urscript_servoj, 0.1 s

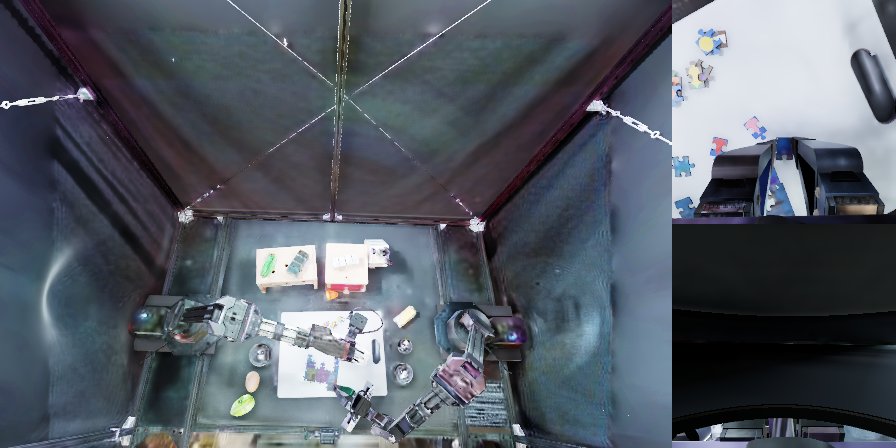R joints 47 40 16 -85 69 143, -189 -24 20, 53 78 -35, -83 56 -1, 0. L joints -10 37 -17 8 64 -79, -74 -55 40, 11 -12 -99, -44 -90 6, 10. Camera -205 19 1252, 44 -2 -90, 2 -100 4
servoj([0.8239, 0.6945, 0.2754, -1.4898, 1.2070, 2.4949]) # right
rq_move(255) # right
servoj([-0.1748, 0.6523, -0.2961, 0.1436, 1.1158, -1.3716]) # left
rq_move(215) # left

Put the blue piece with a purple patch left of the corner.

servoj([0.8224, 0.6991, 0.2763, -1.4841, 1.2007, 2.4946]) # right
servoj([-0.2406, 0.6026, -0.2185, 0.1571, 1.1481, -1.7474]) # left
rq_move(239) # left
